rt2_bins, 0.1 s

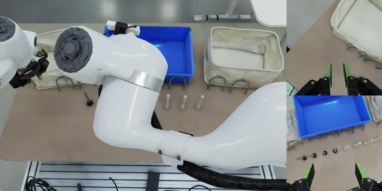R 381 71 302, 50 -13 -86, -25 -97 1, 86. L 438 411 190, 26 26 -93, 71 -70 0, 27. Camera -1 0 853, 49 3 -87, 2 -100 -2

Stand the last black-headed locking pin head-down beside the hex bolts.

1 128 128 128 128 128 128 1 128 128 128 128 128 128 177
